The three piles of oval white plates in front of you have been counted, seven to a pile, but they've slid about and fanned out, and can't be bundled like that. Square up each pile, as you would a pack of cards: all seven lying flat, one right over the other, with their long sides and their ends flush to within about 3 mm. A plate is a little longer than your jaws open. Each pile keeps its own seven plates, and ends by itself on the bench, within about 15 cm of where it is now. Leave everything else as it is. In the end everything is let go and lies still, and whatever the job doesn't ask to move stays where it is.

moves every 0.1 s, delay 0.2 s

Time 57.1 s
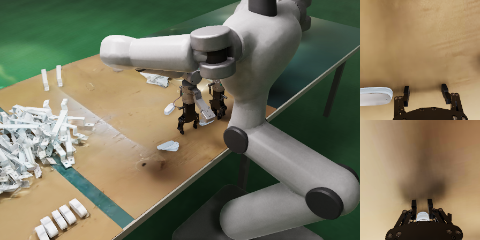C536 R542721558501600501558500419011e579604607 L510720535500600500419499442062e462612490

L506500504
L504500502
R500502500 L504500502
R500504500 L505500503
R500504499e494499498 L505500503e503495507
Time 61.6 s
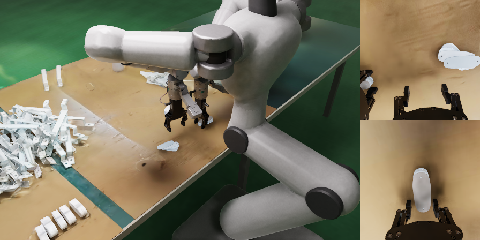C536 R521721544500600500559500419039e557606596 L497710525500600500419500441061e454600476

R500501500500500500491
R500501500500500500487
R500501500500500500491
R500501500500500500495e497497498
Re497497498
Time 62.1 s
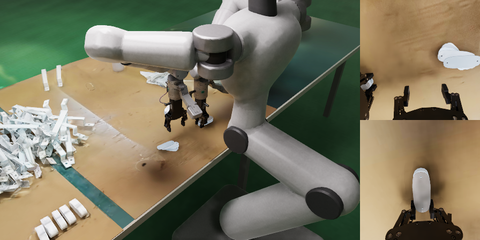C536 R521721544500600500559500419023e557606596 L497710525500600500419500441061e454599476

hold
R500501500500500500506
R500499500500500500514
R500498500500500500511
R503497501500500500519
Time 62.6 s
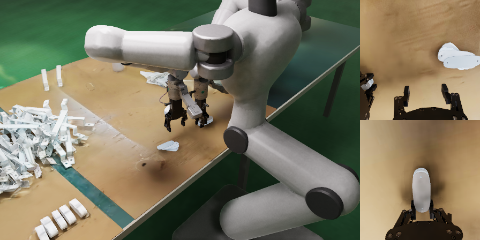C536 R521721544500600500559500419024e556605595 L497710525500600500419500441061e454599476

R505497502500500500513
R515498512500500500508
R524499520
R526499521
R521499518
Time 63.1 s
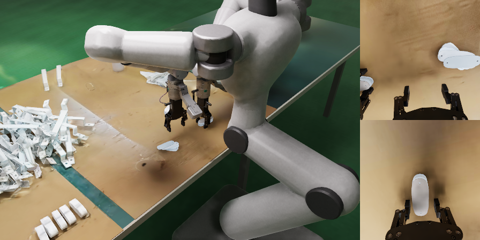C536 R525720546500600500560500420045e559604597 L497710525500600500419500441061e454599476

R520500516
R512500510500501500495e519505509
R504500504500501500495e513508505
hold
hold
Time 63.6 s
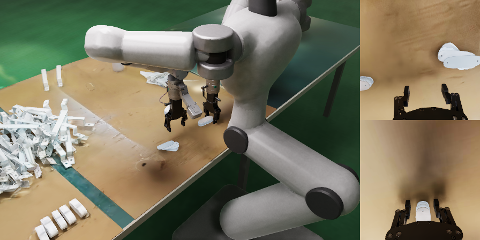C536 R534721554500600501559500419042e568602603 L497710525500600500419500441061e454599476

R500500500500500500493
R500500500500500500493
R500501500500500500487
R500501500500500500491
R500501500500500500487
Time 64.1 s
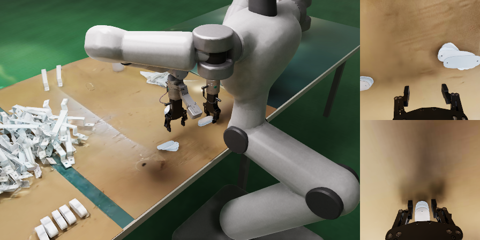C536 R534721553500600500559500419033e569604603 L497710525500600500419500441061e454599476

R500501500500500500491
R500501499500500500495
R500500499500500500495
R500500500500500500495
R500499500500500500514
R500498500500500500508
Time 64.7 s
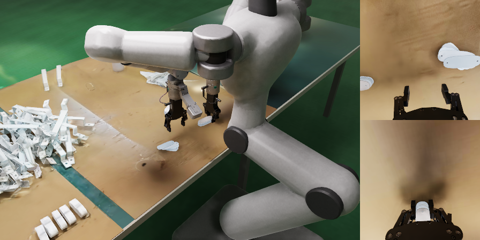C536 R534721553500600500559500419023e569604603 L497710525500600500419500441061e454599476

R500495500500500500517
R501492500500500499511e505499502
R495482499500500500526e503493502
R492477496500501501520
R490477497500500501513
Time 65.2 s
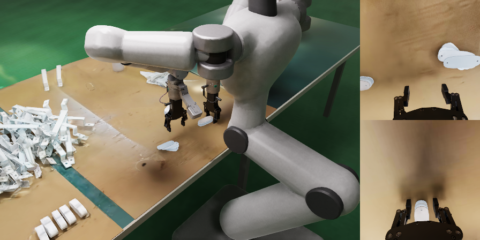C536 R535719553501600500559499419045e570603604 L497710525500600500419500441061e454599476

R492485499
R492489498
R492490496e488487495
R491491495e486485494
R492492498
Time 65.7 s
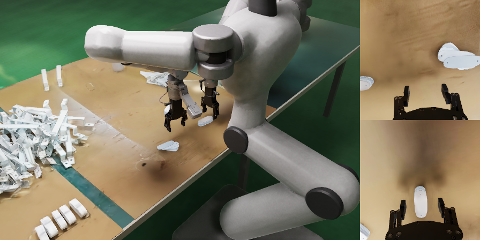C536 R532712551501600499558499419061e569599604 L497710525500600500419500441061e454599476

R494494499
R494494499
R494494498
R493494498e492490495
R494495499e492489495
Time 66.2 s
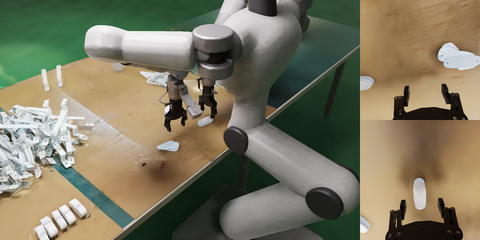C536 R529709549501600499558499419061e565595602 L497710525500600500419500441061e454599476

R497496502
R499498502
hold
hold
hold
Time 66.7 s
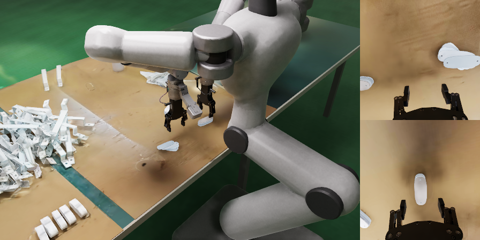C536 R528707548500600500559500419061e563593600 L497710525500600500419500441061e454600475

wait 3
R491500499500503500500 L498499496500492500500
R481501498500506500500 L497499492500485500500
R465502496501510501500 L495499485500477500500
R458503494500513501500 L494499481500471499500
R453503493500513501500 L493499480500469499500
R454503494500513500500e474507480 L493499480500469500500
R454502493500513501500 L493499480500469500500
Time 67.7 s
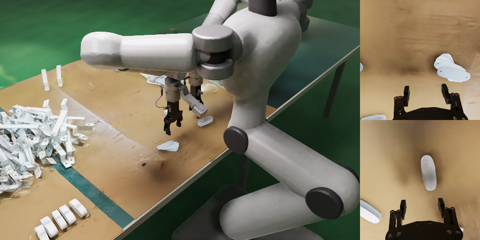C536 R514708548501600500544500410061e556595596 L494709519500600500446500416061e453601467

R453502494501513501500 L493499480500468499500
R454503493500513501500 L493498480500468499500
R454503493500513500500 L493498480500469500500
R465503494500510500500e486519482 L495499485500476500500
R474502494500507501500e492519487 L497500489500483499500
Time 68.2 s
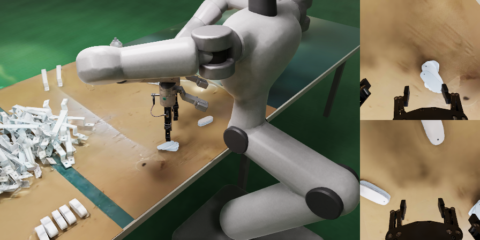C536 R492709546500600500521500402061e545599586 L489708509500600500501500400061e452604452

R490503494499504500500 L499500494500492500500
R497502496 L500501498
R500501498
hold
hold
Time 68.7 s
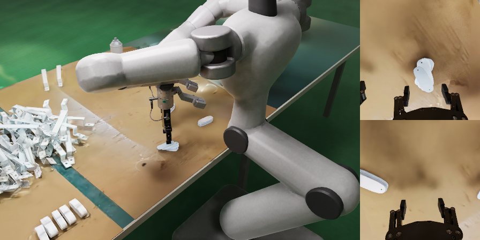C536 R483710545500600501512501401061e541604581 L488707506500600500521500402062e453605445

hold
hold
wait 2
R500501499 L511505503500499500460
R499502499 L522510506500498500460
R499503499500499500500 L530512507500499499460
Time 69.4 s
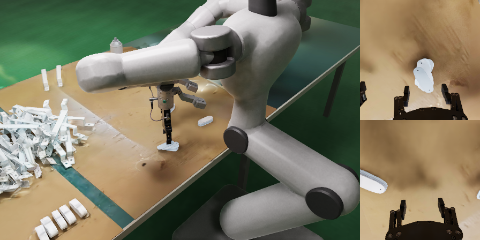C536 R483710544500600500512500401061e541604581 L489708506499600500522500402056e453606447

R500503499 L531512507500499499478
R500503498 L530512507500498499490
R500503499500499500500e502508501 L530512507
R500503499e502509501 L519514504
R501504498 L508516501
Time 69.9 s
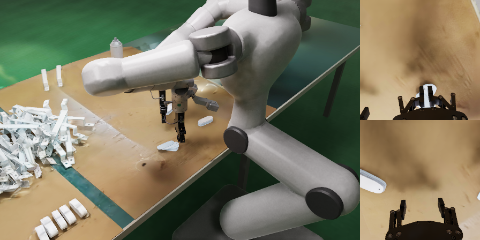C536 R482711544500600501514501401061e541605580 L502714509499600500525500403007e454614456

R500504500499499499500 L501514500
R500503500 L501511499
R500503499 L501508500
R499503498 L500506500
R499503498 L500504500
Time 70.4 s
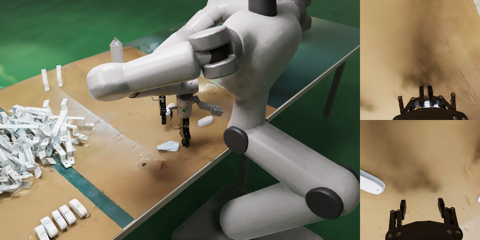C536 R482712544500600500515500401061e541608580 L505720510500600500525500403007e456620460

R500503498500499500500 L500504499
R500503499 L501504500
R501503499 L501504500
R501502500 L501504500
L500502499e502505498
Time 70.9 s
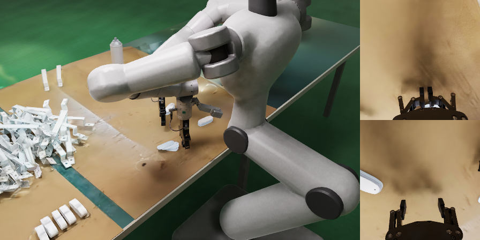C536 R482713543500600500516500401061e541609579 L505722510500600500525500403007e456621460

R500500500 L500500500
L500500500
hold
L501498500
hold
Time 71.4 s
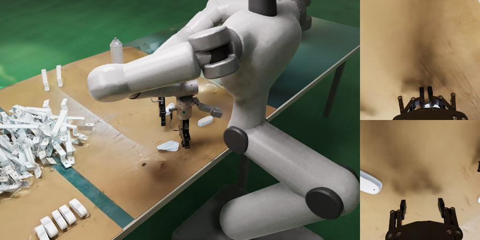C536 R482714543500600500516500401061e541609579 L505722510500600500525500403007e456621460

L500500500
L500502500
L500502500
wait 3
L502496500
L503492500
L502493500500500500540
L500497501500500500540
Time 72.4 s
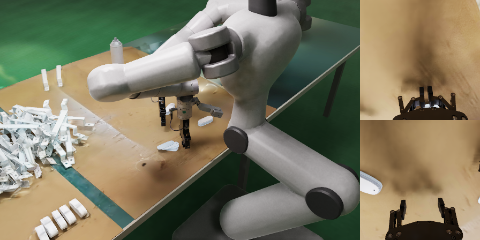C536 R482714543500600500516500401061e541609579 L505721510500600500525500403007e456621460

L499499500500500500540
L499499500500500500533
L499499500500500500522
L500499500500500500510
hold
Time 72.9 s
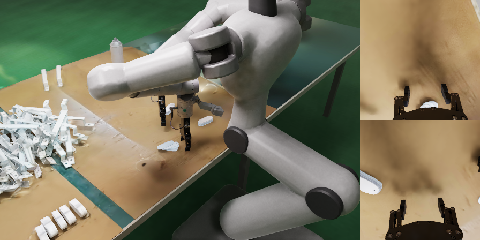C536 R482714543500600500516500401061e541609579 L506720510500600500525500403065e456620460

hold
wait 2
L491500498
L483501496
L467501491
L457501488
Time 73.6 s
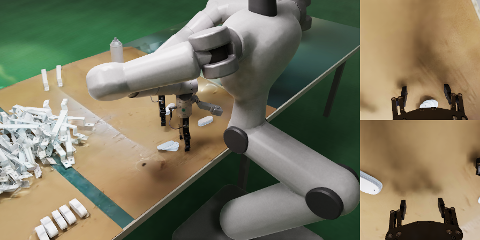C536 R482714543500600500516500401061e541609579 L504720510501600500525500403070e455619458

L462502491
L475502494
L489501497
L495501498
hold
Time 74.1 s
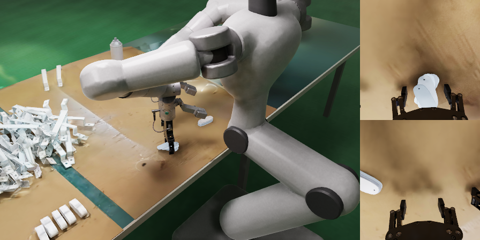C536 R482714543500600500516500401061e541609579 L489720506501600500525500403070e454613449

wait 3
R500501500
R501501500 L499501500
L499501500500500500488
L500501500500500500488
L500501500500500500481
L500501500500500500487
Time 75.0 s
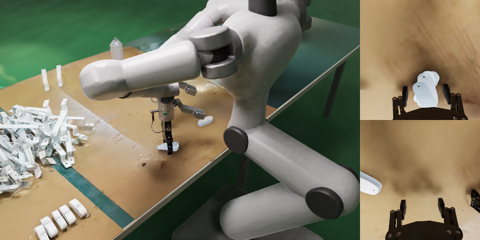C536 R482714543500600500516500401061e541609579 L488721506500600500525500403063e454613449

L500501500500500500481
L501501500500500500487
L501501500500500500472
L500501500500500500478
L500501500500500500486
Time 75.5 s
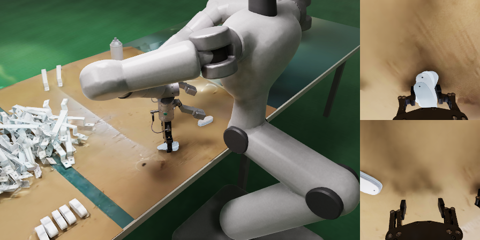C536 R482714543500600500516500401061e541609579 L489721506500600500525500403034e454613449

L500500500500500500490
L500500500500508500490
L500500500500515500490
L500500499500518500490
L499500500500519501490
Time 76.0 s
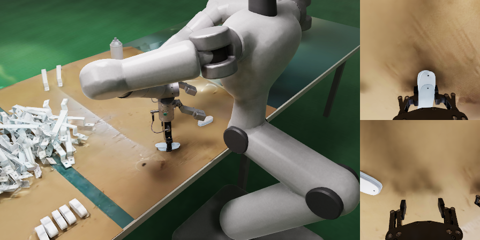C536 R482714543500600500516500401061e541609579 L489721506500600500518500402027e454612450

L498500500500519501490
L498500500500519500490
Re502504502 L498500500500518500490
Re502505502 L497500500500518501490
R500500498 L497500500500519501490
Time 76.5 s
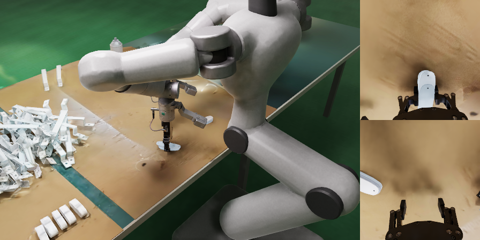C536 R482714543500600500516500401061e541609579 L489721506501600500483500401027e453608453

L498500500500519501490e500500500
L498500500500518501490e500502498
L500500499500517500490
L499500499500518500490
L499500500499519500490
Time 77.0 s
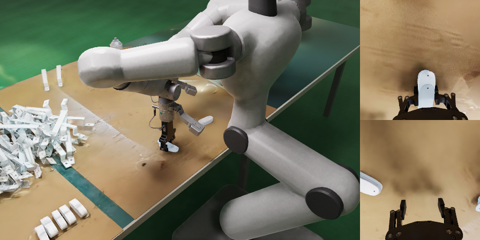C536 R482714543500600500516500401061e541610579 L489721506500600501451500413027e453607455

L498500500499519500490
L498500501500518500490e501504496
L498500500500518501490e501506493
L500500500500518500490
L501500500500518500490
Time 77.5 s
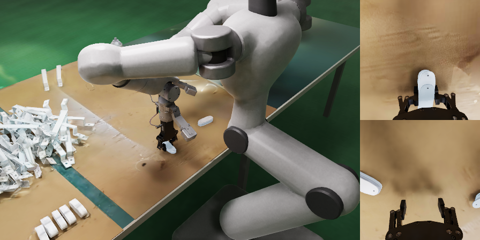C536 R482714543500600500516500401061e541610579 L488721506500600500424500435027e452606456

L500500500500518500490
L499500500500519500490e500502498
L498500500500519500490e501504496
L500500500500517500490
L500500500500518500490
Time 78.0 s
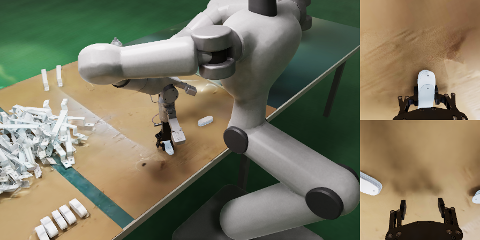C536 R482714543500600500516500401061e541610579 L488721506500600500406500465027e452606457

L500500500500511500490
L499499500e501505494
L499499500500500500514e501507492
L500499500500499500512
L500498501500500500523
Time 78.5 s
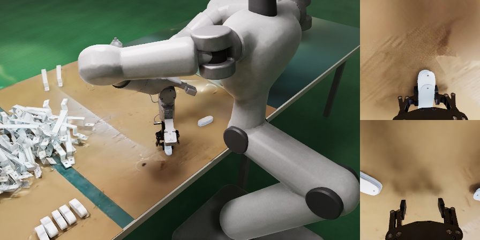C536 R482714543500600500516500401061e541610579 L489721506500600500401500484028e452606456

L500498501500500500516
L499499507500500500520
L498499511500500500512
L498499512501500500507
L499499508
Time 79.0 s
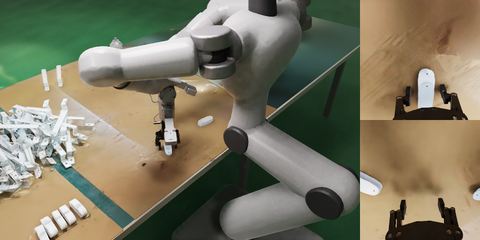C536 R482714543500600500516500401061e541610579 L488721507500600500401500483058e453607456

L498500507
L498500507
L499500507
L499499507
L500500504500500500485
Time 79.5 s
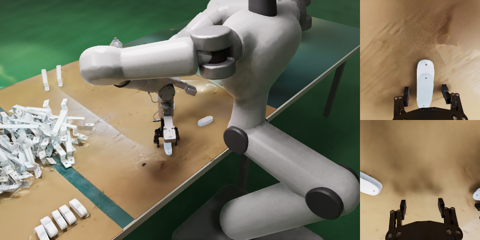C536 R482714543500600500516500401061e541610579 L488721511500600500401500483062e453607459

L500500502500500500485
L500500501500500500479
L500501501500499500487
L499501501500499500472
L499501500500500500478
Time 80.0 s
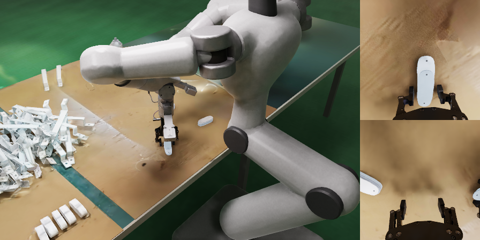C536 R482714543500600500516500401061e541610579 L488721512500600500401500483041e453608460

L500501500500500500486
L500500500500500500492
L500500500500500500492
L500500500500500500491
hold
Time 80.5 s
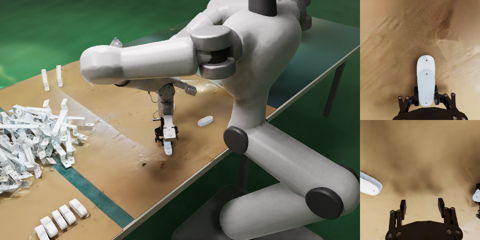C536 R482714543500600500516500401061e541610579 L487721512500600500401500483025e453608460

hold
L500499500500500500514
L500498500500500500514
L500498498500500500524
L500498497500500500516
L501498491500500500520
L502499485500500500512
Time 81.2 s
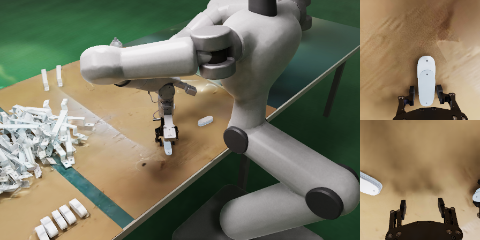C536 R482714543500600500516500401061e541610579 L488721512500600500401500483046e453608459

L503500476500500500507
L505500471
L505500477
L503501486
L501501495500500500486e502506490
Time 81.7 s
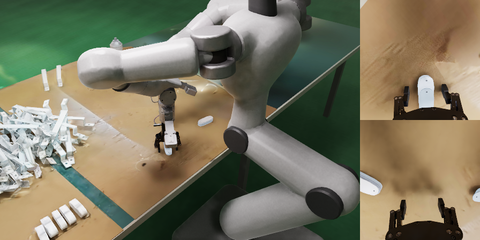C536 R482714543500600500516500401061e541610579 L489721502500600500401500483062e453607452

L501500498500500500486e502507492
L501500501500500500479
L500501500500500500486
L500501500500500500472
L500501500500500500478
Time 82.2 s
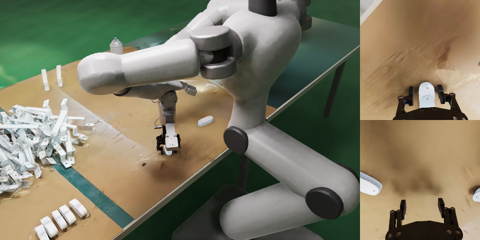C536 R482714543500600500516500401061e541610579 L490721500500600500401500483041e453608448

L500501500500500500486
L500501500500500500491
L500500500500500500513
L500498500500500500513
R501503496 L500498499500500500518
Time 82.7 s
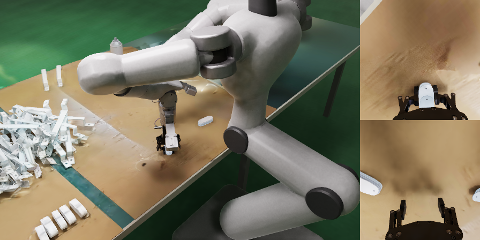C536 R482714543500600500516500401061e541610579 L490721500500600500401500483026e453608448

R501507493 L499498497500500501511
R503511485 L502499487500500500506
R504513482 L503499480
R504509485 L503499484e504502481
R503507487 L503499488500500500493e504504483
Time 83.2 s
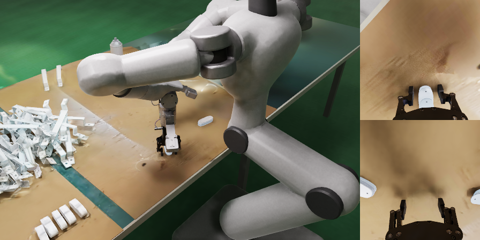C536 R482717540500600500516500401061e541612578 L490721496500600500401500483045e454608446

R502506487e501511495 L503500489500500500493
R503506486e501513495 L504500489500500500495
R503504488 L503500492
R502502491 L502500496500500500469
R500501491 L500500499500500500469
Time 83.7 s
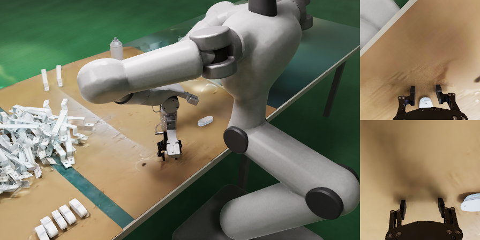C536 R484720534500600500516500401061e540617575 L491721490499600500401499483039e455609439

R501501490 L500500500500500500480
R501501491
R501501493e502508499 Le502503496
R501501493e503509499 L500502500e502504496
R502502492 L500504501
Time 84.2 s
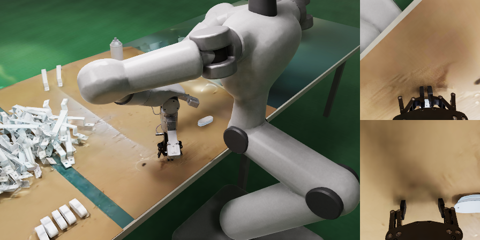C536 R484720531500600501516501401061e540618573 L491721489499600500401499483006e455609438

R501501496 L500503501
R500500498
R500499498
R500499498
hold
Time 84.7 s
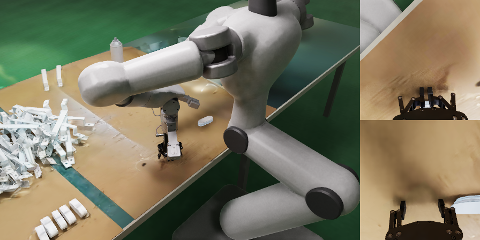C536 R484721530501600500516500401061e541620573 L491722489499600500401499483006e456610438

hold
R499500499500499501500 L500499502
L500499504
L498499509
L497500513
L496500516
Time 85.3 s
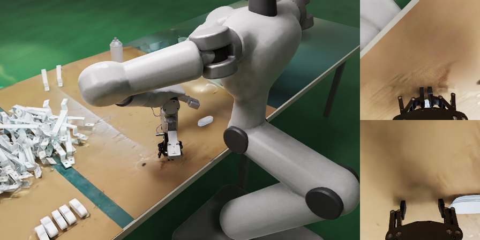C536 R484721529500600500517500401061e540620573 L492722491500600500401500483006e455610439

L497499516
L496499513
L497499511
R500500501e503505501 L498499505
R500500503e503505502 L499499501
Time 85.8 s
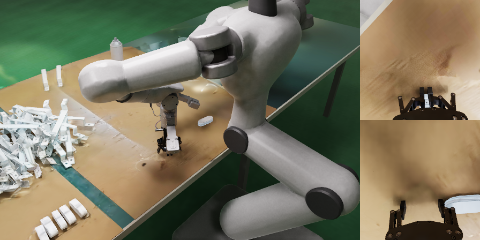C536 R484721529500600500517500401061e541620573 L490722497500600500401500483006e454611444

R500499507 L499496498
R498498513 L500493497
R496497522 L500495497500500499540
R494496528 L500498499500500499540
R493496533 L498499504500500500533
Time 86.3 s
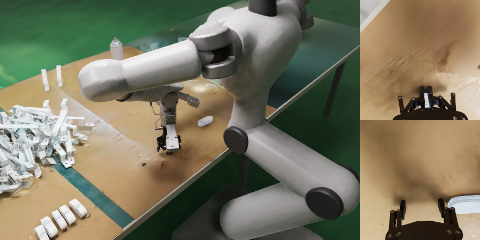C536 R484720532500600500517500402061e542621575 L490720498500600500401500483012e454611444

R493497533 L497499509500500500513
R494498528 L495499523
R495498522 L494499533
R497499512 L495499525
R498499506e496490500 L495499524
